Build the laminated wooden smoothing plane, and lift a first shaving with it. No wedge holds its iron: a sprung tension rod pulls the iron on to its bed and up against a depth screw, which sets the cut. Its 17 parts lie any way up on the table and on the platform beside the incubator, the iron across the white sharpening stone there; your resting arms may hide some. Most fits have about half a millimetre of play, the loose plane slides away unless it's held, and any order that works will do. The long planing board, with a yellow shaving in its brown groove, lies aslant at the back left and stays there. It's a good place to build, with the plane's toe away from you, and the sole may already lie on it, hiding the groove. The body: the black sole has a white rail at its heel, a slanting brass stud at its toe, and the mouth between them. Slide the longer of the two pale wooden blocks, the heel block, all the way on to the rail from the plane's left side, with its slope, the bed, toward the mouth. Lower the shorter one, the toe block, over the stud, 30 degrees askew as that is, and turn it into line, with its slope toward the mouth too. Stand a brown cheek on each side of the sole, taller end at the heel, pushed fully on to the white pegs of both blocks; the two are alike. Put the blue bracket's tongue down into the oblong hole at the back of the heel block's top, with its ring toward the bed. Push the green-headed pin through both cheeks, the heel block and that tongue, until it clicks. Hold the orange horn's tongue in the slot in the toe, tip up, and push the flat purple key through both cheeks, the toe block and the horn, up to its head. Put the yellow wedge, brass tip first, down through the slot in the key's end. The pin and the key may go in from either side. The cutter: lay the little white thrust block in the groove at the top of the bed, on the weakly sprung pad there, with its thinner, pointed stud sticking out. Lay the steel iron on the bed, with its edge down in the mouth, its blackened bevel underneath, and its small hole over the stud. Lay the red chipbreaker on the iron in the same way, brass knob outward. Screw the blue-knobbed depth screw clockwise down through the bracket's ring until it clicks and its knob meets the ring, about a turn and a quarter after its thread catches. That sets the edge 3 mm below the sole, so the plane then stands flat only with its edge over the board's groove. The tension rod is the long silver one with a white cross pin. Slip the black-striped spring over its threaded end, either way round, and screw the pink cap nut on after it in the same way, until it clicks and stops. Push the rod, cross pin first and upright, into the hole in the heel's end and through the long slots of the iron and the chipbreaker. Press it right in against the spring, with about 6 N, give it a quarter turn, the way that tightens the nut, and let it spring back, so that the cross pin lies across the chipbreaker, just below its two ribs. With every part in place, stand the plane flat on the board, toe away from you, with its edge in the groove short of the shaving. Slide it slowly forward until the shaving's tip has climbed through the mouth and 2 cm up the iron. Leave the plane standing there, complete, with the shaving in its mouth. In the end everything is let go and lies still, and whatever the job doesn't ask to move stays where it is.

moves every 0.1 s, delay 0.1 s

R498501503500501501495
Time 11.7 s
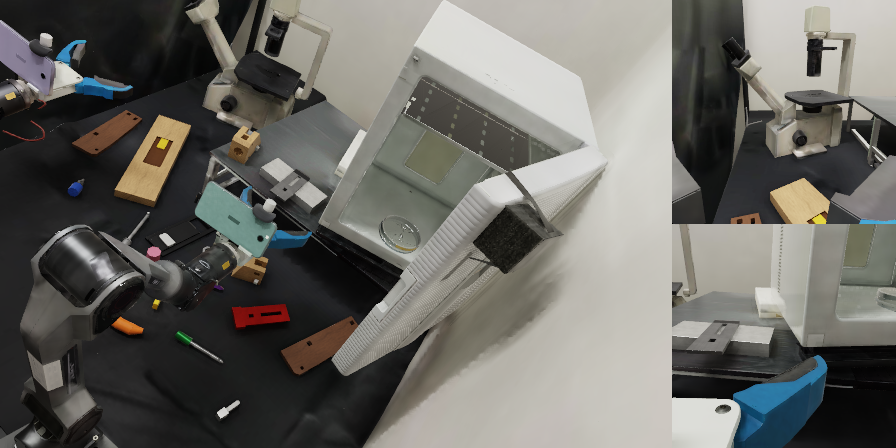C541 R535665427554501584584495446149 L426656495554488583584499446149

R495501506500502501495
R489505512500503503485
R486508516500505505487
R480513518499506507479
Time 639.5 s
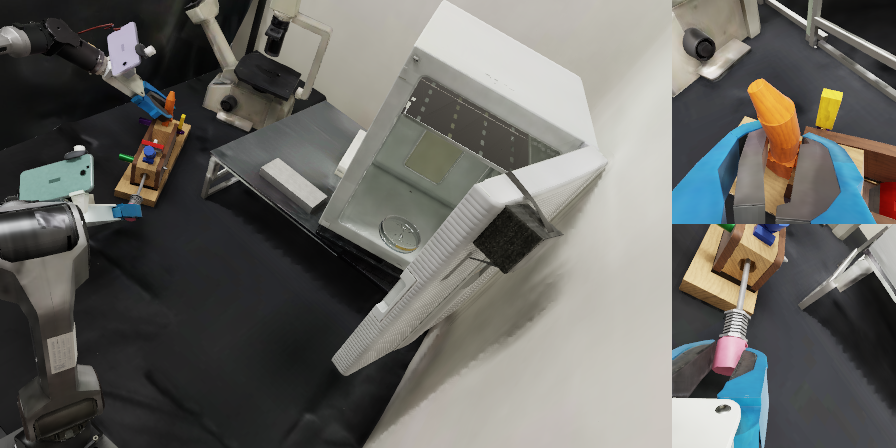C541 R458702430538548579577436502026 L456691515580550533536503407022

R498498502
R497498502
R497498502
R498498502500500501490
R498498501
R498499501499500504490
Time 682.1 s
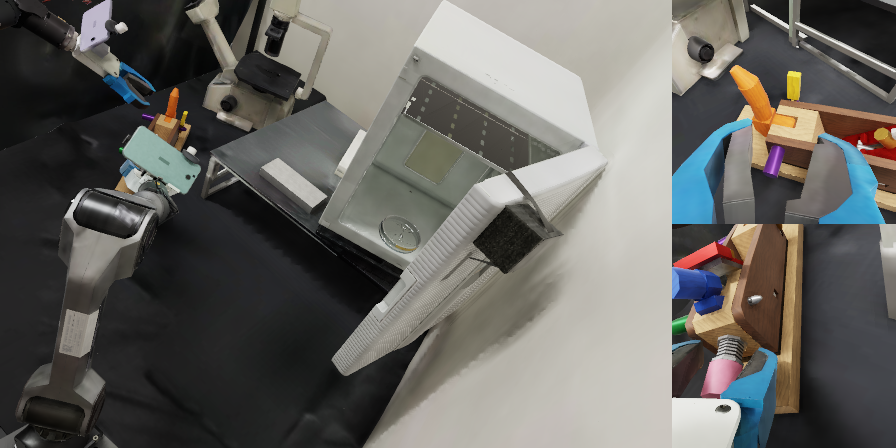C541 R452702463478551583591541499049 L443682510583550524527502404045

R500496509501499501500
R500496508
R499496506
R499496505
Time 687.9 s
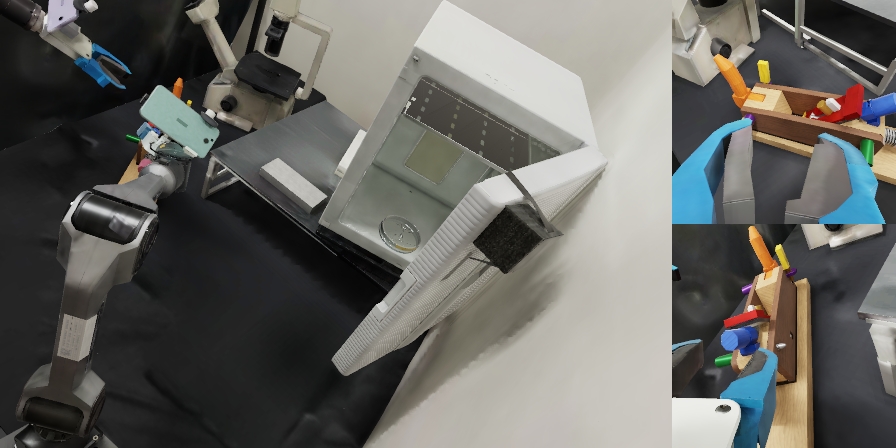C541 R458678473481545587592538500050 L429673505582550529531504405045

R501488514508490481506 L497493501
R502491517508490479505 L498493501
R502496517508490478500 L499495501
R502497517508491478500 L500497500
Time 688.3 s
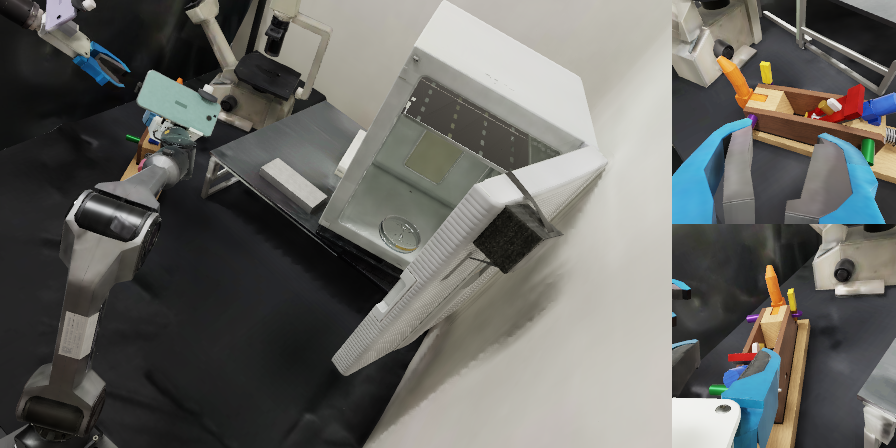C541 R460669480482538591598518512056 L429671506582549530531505405045

R502496517508491477500
R501497521508492478500
R499498526508492479500
R497505532508493479500
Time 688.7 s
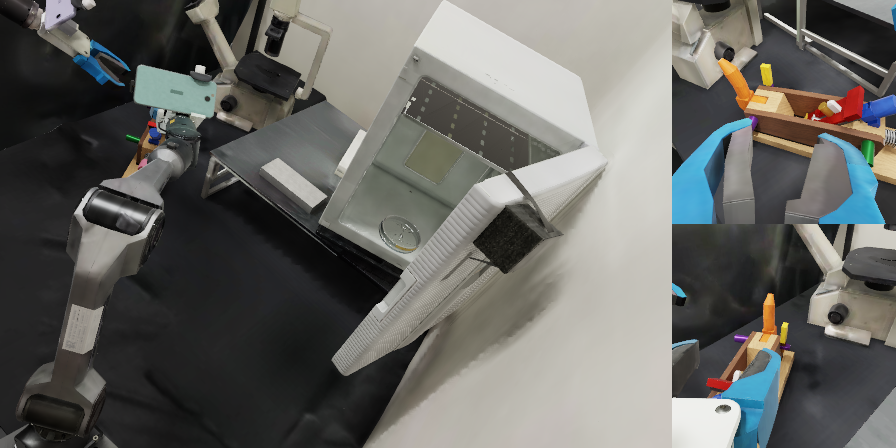C541 R462663488482530594598493521056 L429671506582549530531506405045

R496511537507494479500
R495515527504495484500
R493517526504496485500
R493517525504496484500
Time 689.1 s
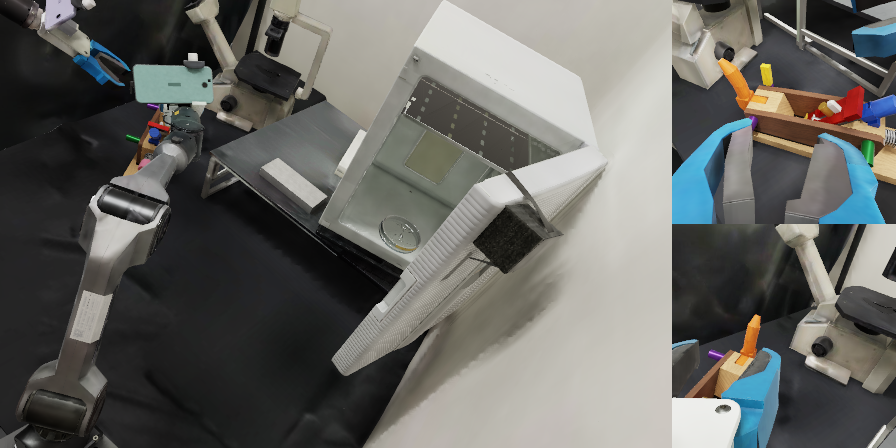C541 R463664499483525595594475523057 L429671506582549530531506405045

R494516525505496483500
R493517521504496486500
R493517517503497487500
R493516514502498489500
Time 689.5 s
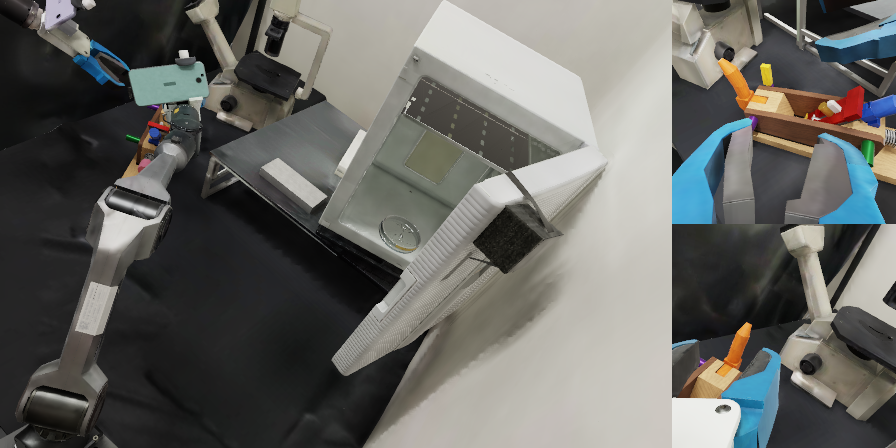C541 R462666508483521596588459524057 L429671506582549530531506405045

R493515512502498491500
R493514509501498492500
R494514507500498493500
R494514506500498493500
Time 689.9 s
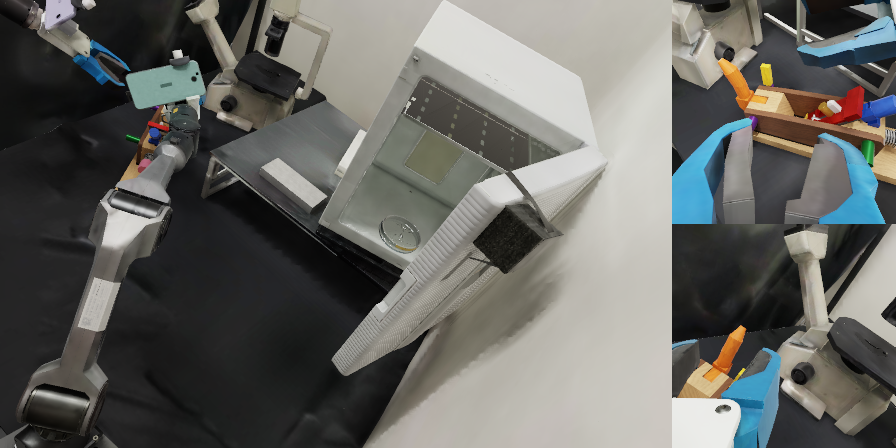C541 R462666512484518597585453523057 L429671506582549530531506405045

R494514506500498493500
R493515507500498492500
R493515504500498493500
R494515502499498494500
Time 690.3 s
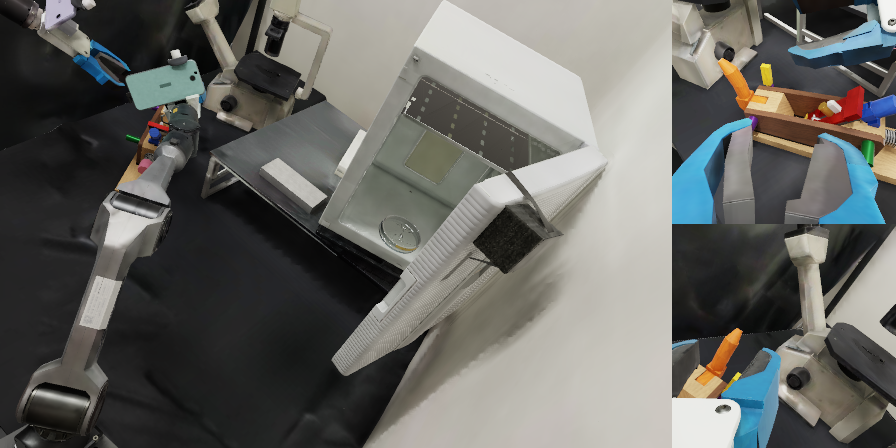C541 R461667514484517597583449523057 L429671506582549530531506405045

R494513500499499496500
R494512499498499497500
R495512499498499497500
R494513498498499497500
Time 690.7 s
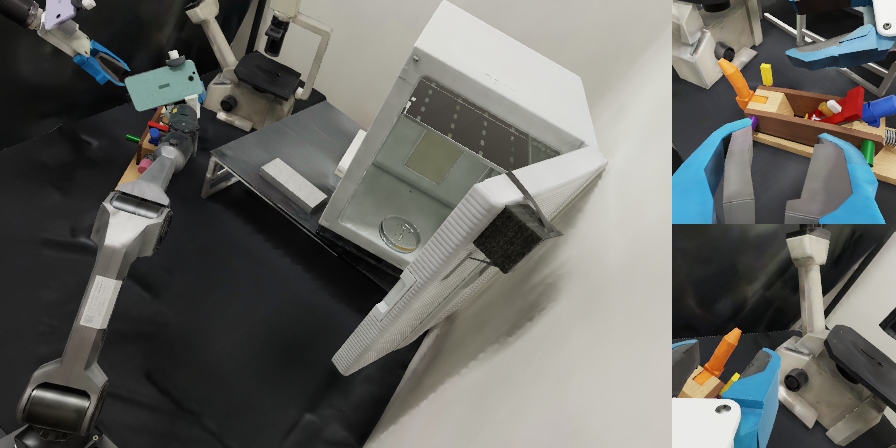C541 R461667514484517597582447523057 L429671506582549530531506405045

R495511499498499498500
R497510499
R499506499
R500504499
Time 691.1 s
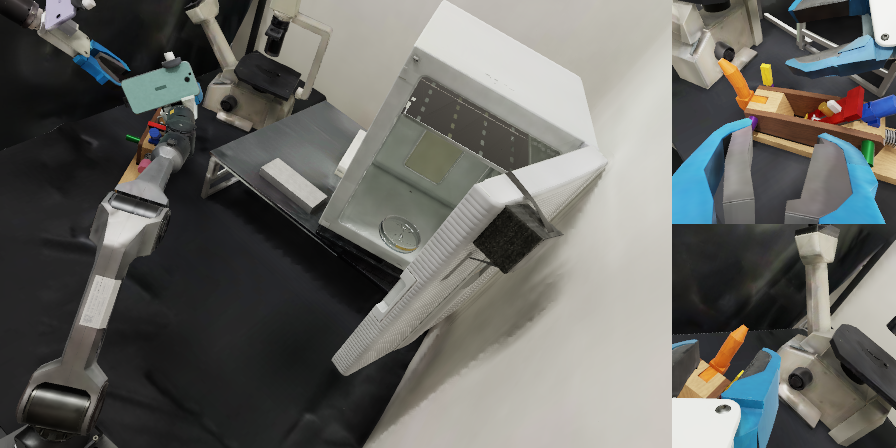C541 R460670514483518597581446524057 L429671506582549530531506405045

R500502500
hold
hold
R500498500
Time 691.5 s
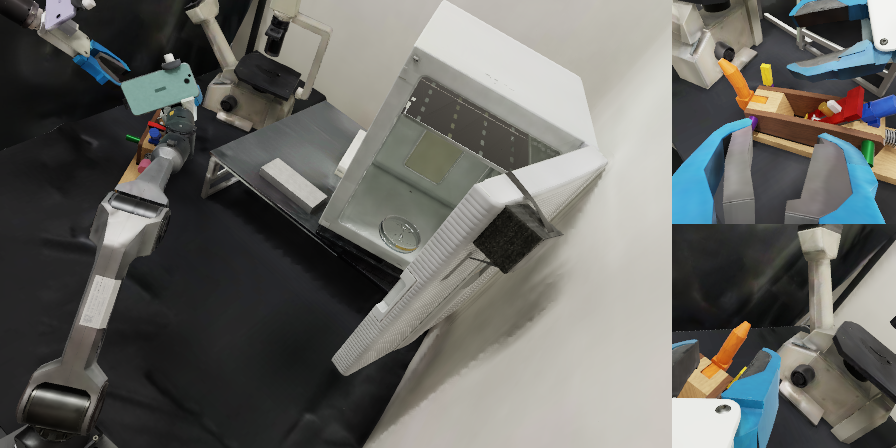C541 R460671514483519597581446525057 L429671506582549530531506405045

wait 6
R501495502501501502500
R501491503502503504500
R502484507503506510500
R503480509504509514500
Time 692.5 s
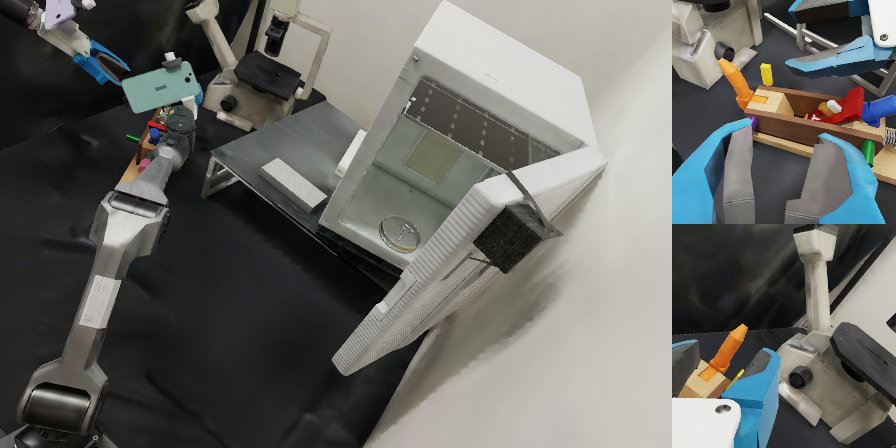C541 R460668515485517597583449522057 L429671506582549530531506405045

R503479509504511518491
R504482508504512520491
R504488507502512522489
R504493505500512523493
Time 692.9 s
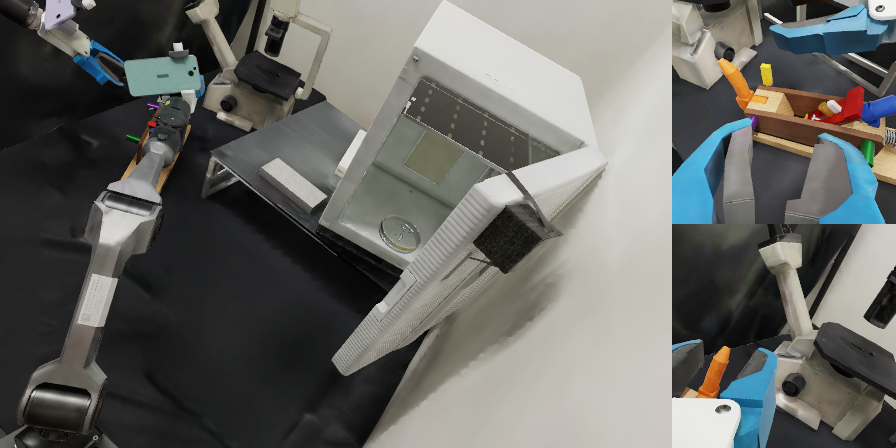C541 R461661518495510599593465508045 L429671506582549530531506405045

R501500503498511523492
R499504502497511523495
R495510500495509523500
R491514499493508522500
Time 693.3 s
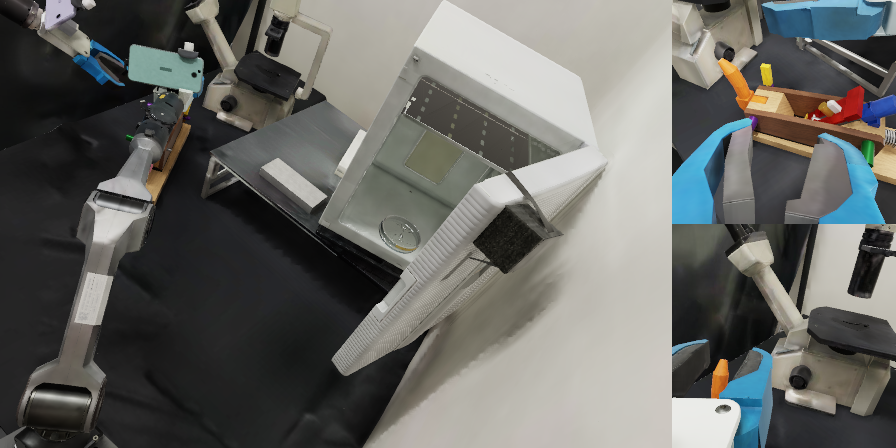C541 R462661518507512599599489494038 L429671506582549530531506405045

R486519497491506522500
R481521495491505521500
R484517496493503515500
R485514497495501512500
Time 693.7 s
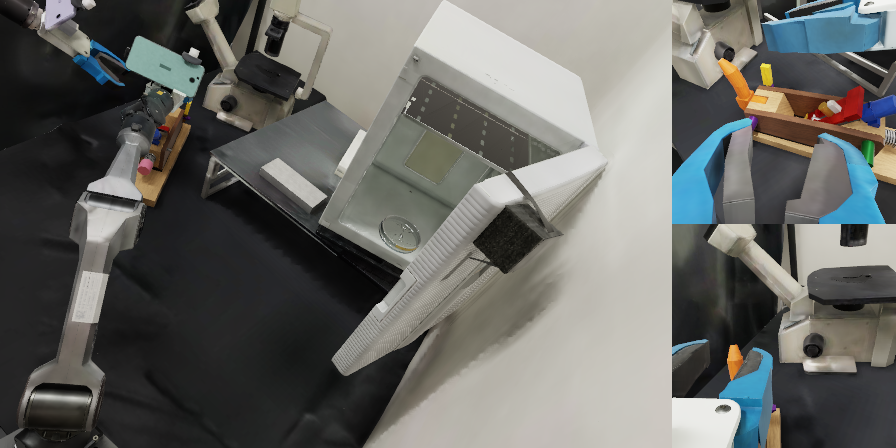C541 R458667517511523597598510486038 L429671506582549530531506405045

R486512497496500510500
R486510497496500509500
R488508498497500508500
R490507498497500507500
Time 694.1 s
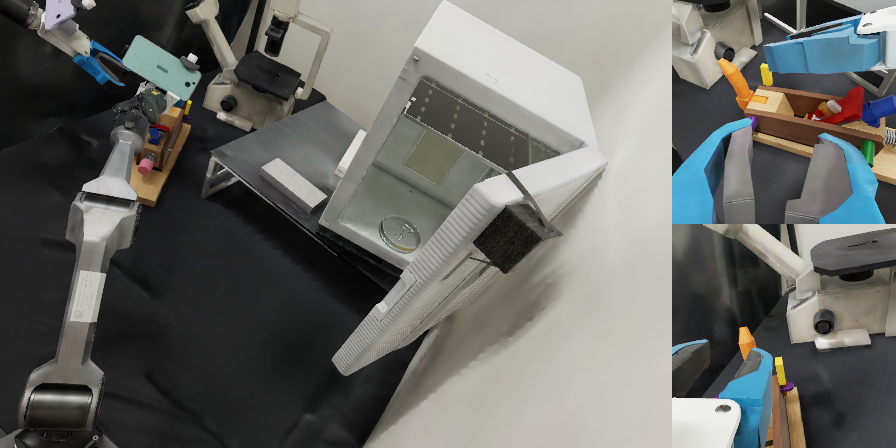C541 R455671515510529595597520483038 L429671506582549530531506405045

R490505499499499504500
R490504499499499504500
R490504499499499504500
R490505499498499505500
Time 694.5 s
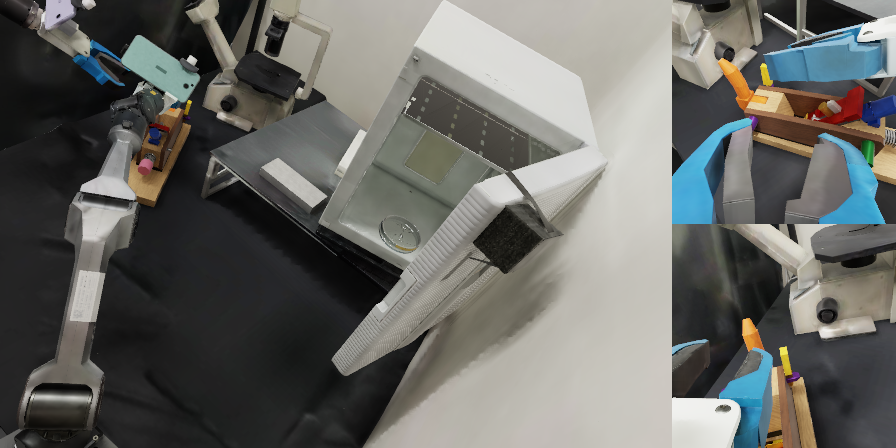C541 R453672515509532594596523483038 L429671506582549530531506405045

R490505499498500504500
R492503500499499503500
R494501500
R495500501
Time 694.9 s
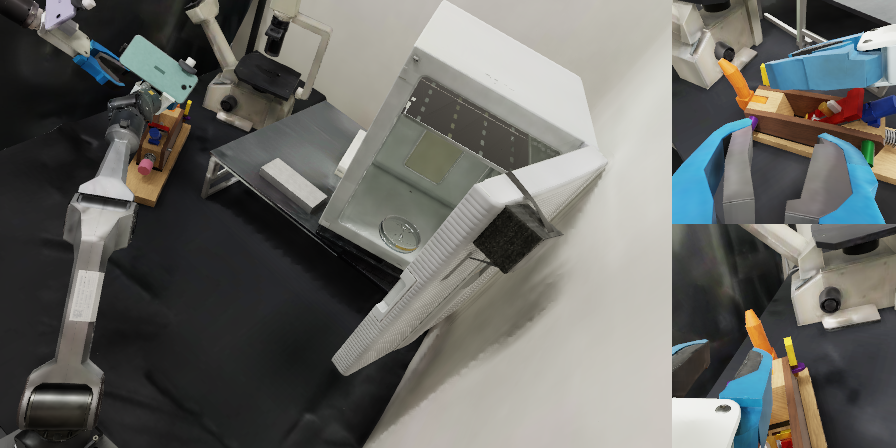C541 R451674514509534594595526482038 L429671506582549530531506405045

R496499501
R497499501
R497499501
R497499501
R497498501
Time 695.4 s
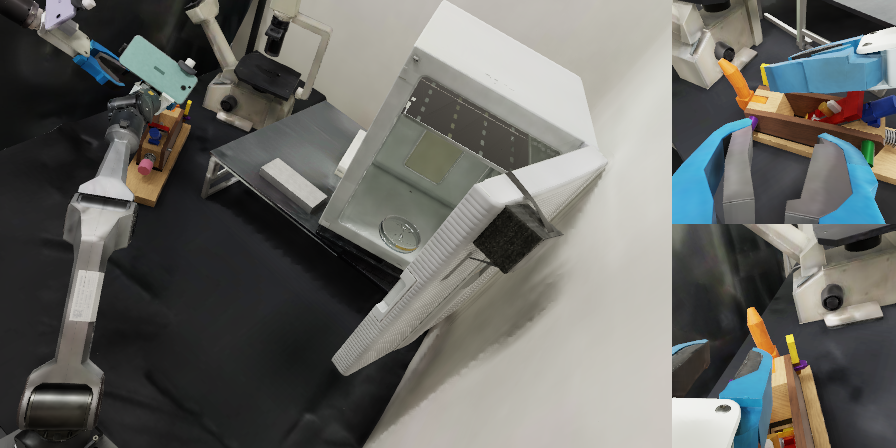C541 R450674514508535593595526482038 L429671506582549530531506405045

R498498501
R499498501
hold
hold
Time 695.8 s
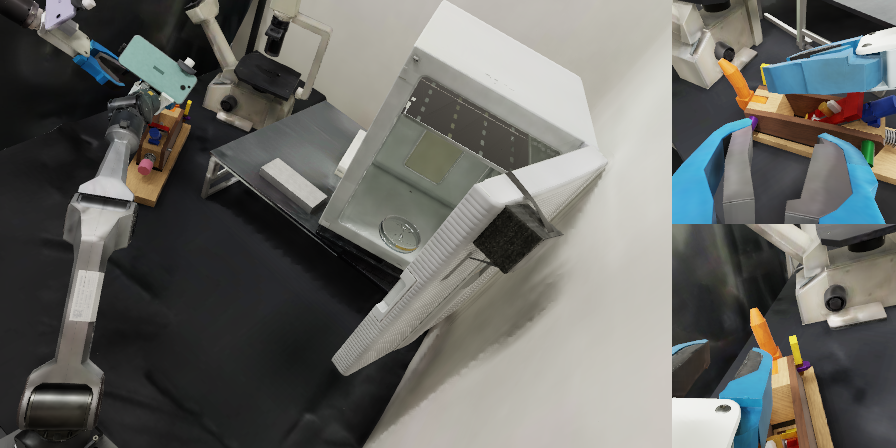C541 R450674514507534594595526483038 L429671506582549530531506405045

hold
hold
hold
hold
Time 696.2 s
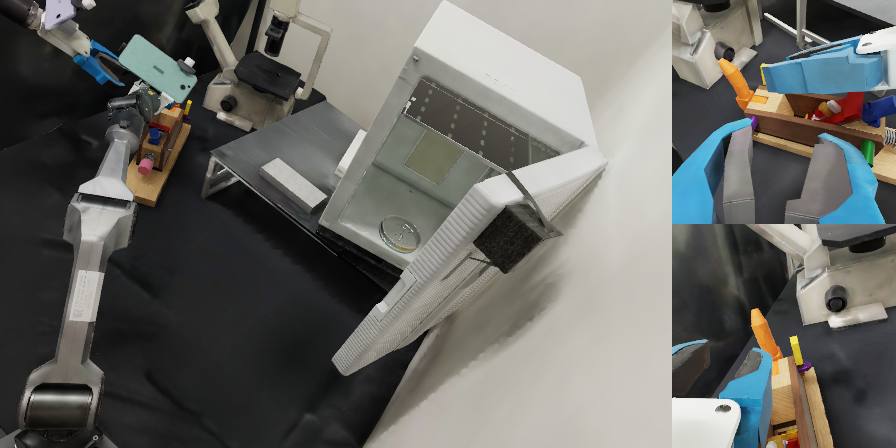C541 R450673515507533594595527483038 L429671506582549530531506405045

hold
R500502499
R500502499
R504497496500501500500
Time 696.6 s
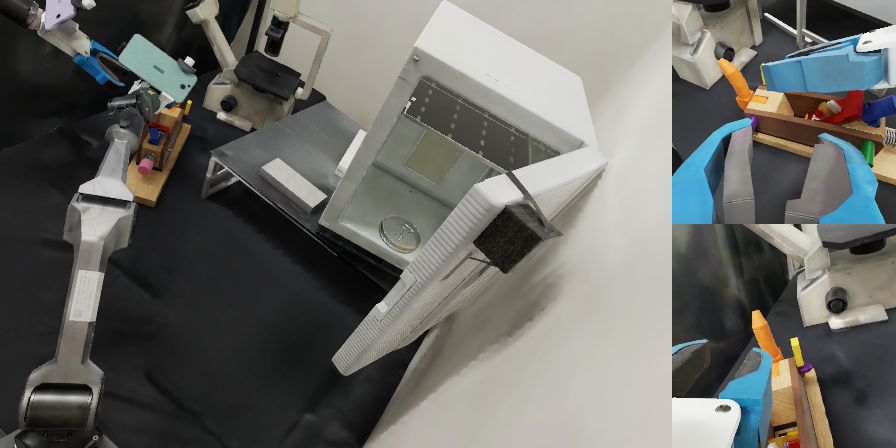C541 R450673515507534594595526483038 L429671506582549530531506405045

R509489494
R517474487501503500500
R524458481502503500500
R533449473502504500500
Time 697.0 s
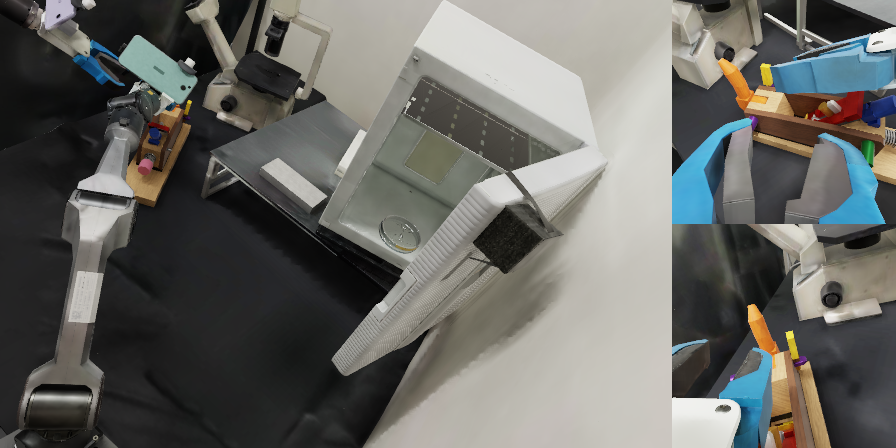C541 R452671511508536593595526481038 L429671506582549530531506405045

R539446468502505499500
R539451463501505499500
R536457460501505500500
R530468464500504500500
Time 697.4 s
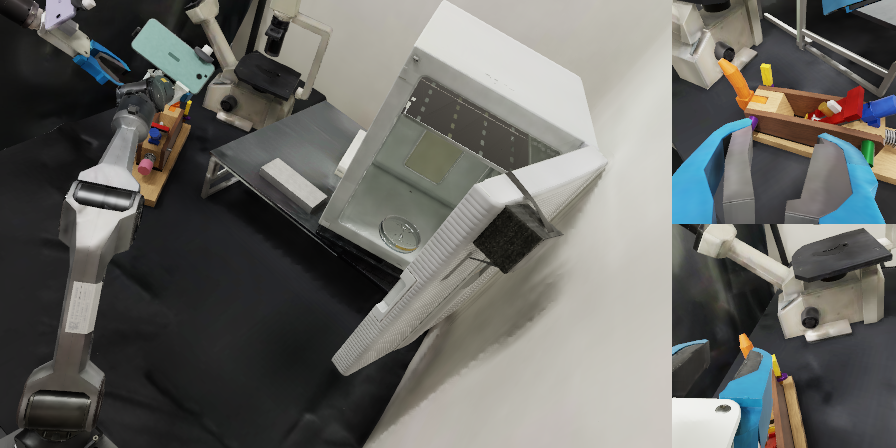C541 R463654499513534593594526477038 L429671506582549530531506405045

R523478471500504500500
R517486479
R513491483
R513493486
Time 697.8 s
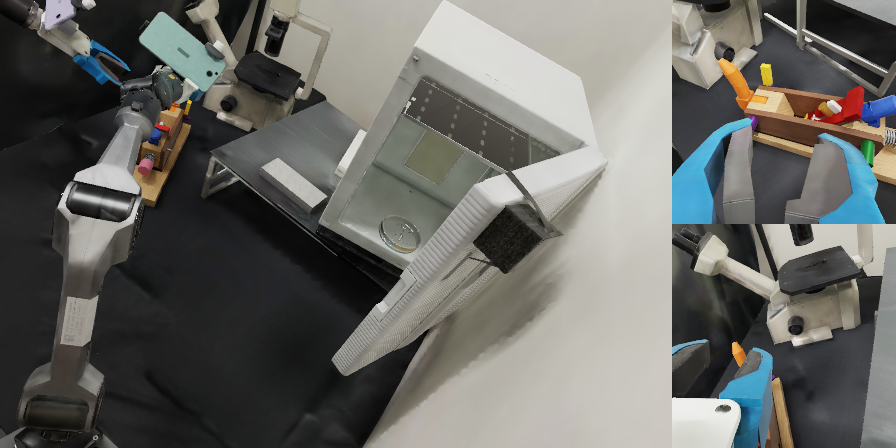C541 R468647491516534593593526475038 L429671506582549530531506405045

R511494489
R509493491500502500500
R508493492
R508494492
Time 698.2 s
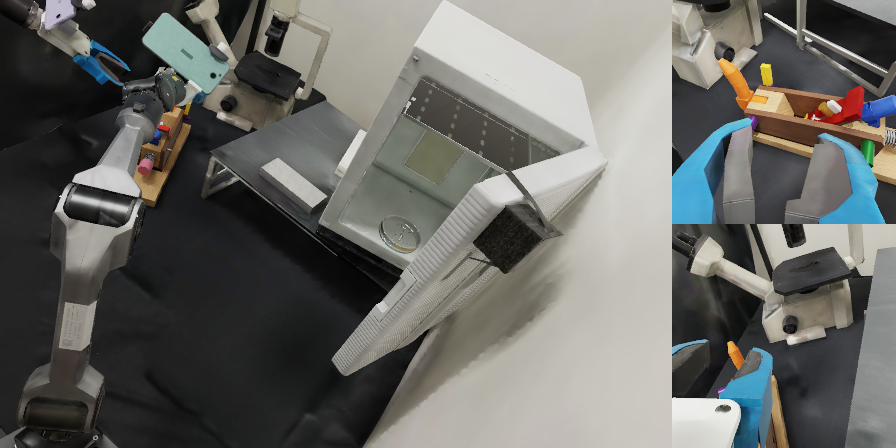C541 R470645489516534592593526474038 L429671506582549530531506405045

R509496490
R510497490
R509498493
R507498496
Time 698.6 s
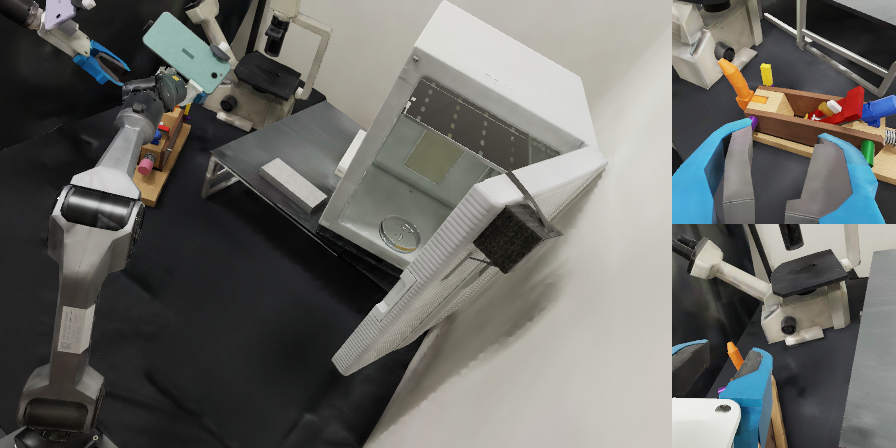C541 R471644487517535592593526473038 L429671506582549530531506405045

R505498497
R505499497
R505499497
R505499498
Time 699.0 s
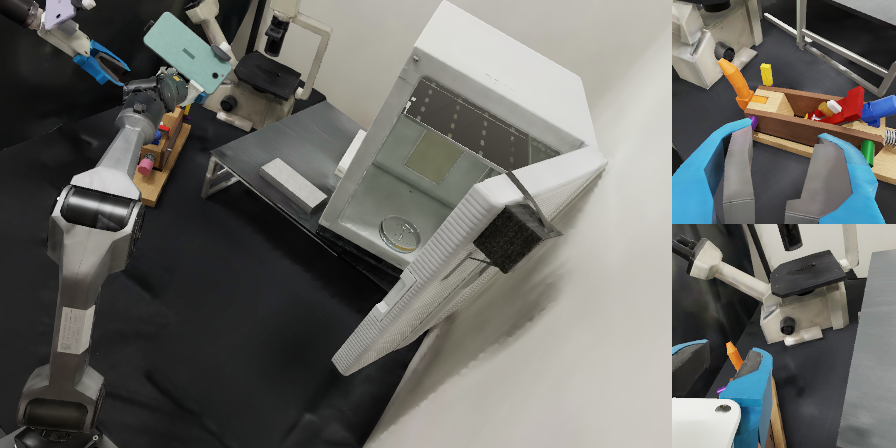C541 R472644486517535592593526473038 L429671506582549530531506405045

R504499498
R502499499
hold
hold
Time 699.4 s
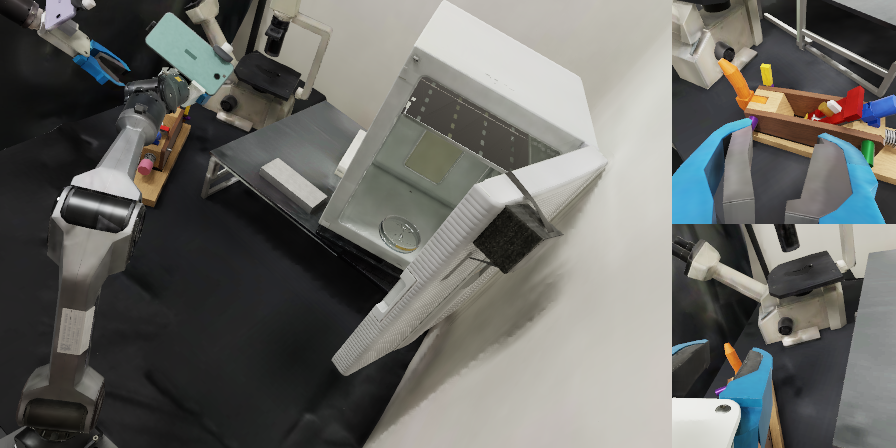C541 R472644486518535592593526473038 L429671506582549530531506405045

hold
hold
hold
hold
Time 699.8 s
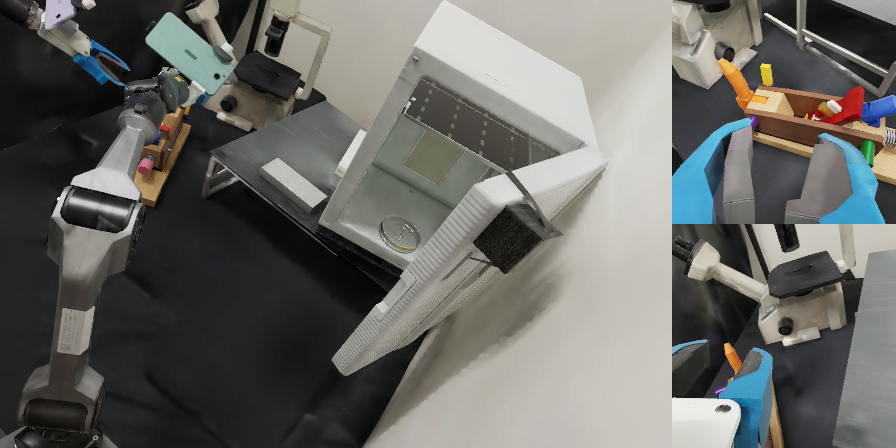C541 R472644486518535592593526473038 L429671506582549530531506405045

hold
hold
hold
hold
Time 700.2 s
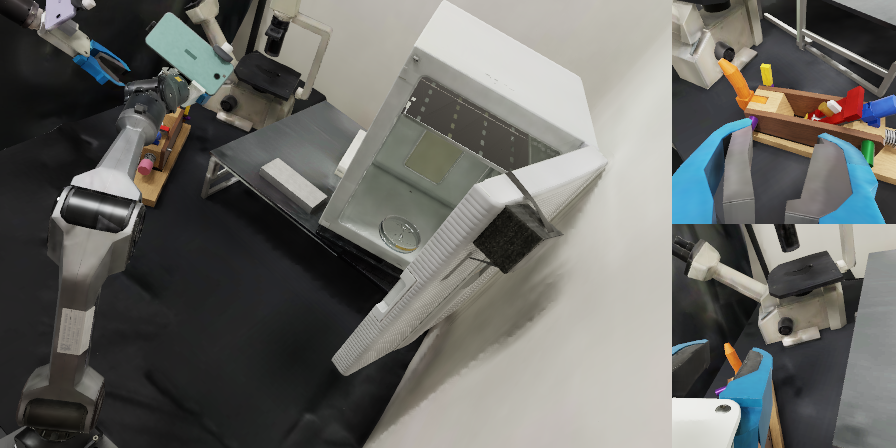C541 R472644486518535592593526473038 L429671506582549530531506405045

hold
hold
hold
hold
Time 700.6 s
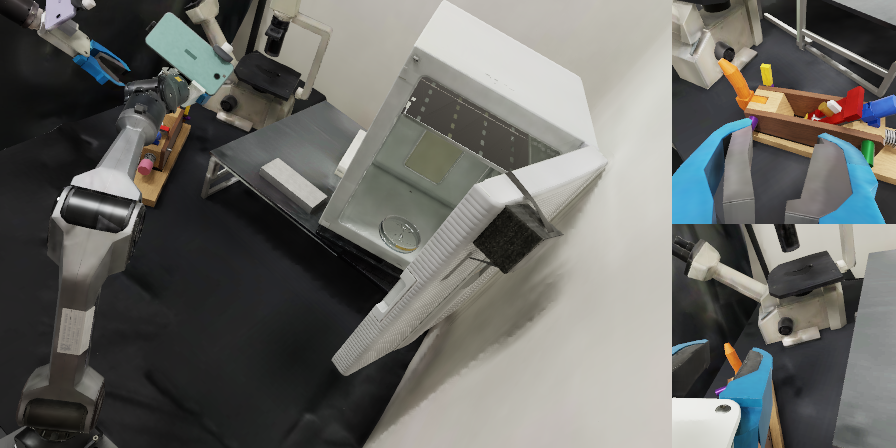C541 R472644486518535592593526473038 L429671506582549530531506405045

done
